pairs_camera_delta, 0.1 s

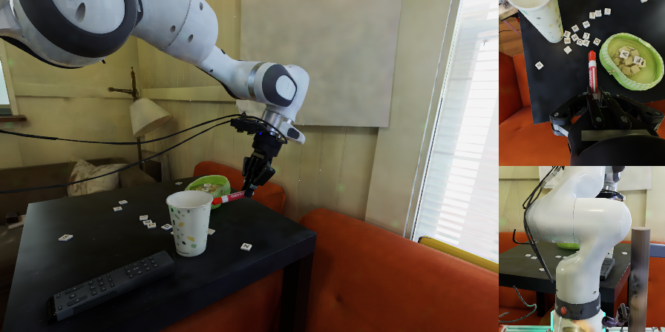R -6 68 681, -39 92 5, -46 -24 86, 17. Camera 301, 4 -97 -26

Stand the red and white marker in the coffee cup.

position x=-13 y=-68 z=-43 rotation rx=+0.0 ry=+9.5 rz=-10.1 grip=-17
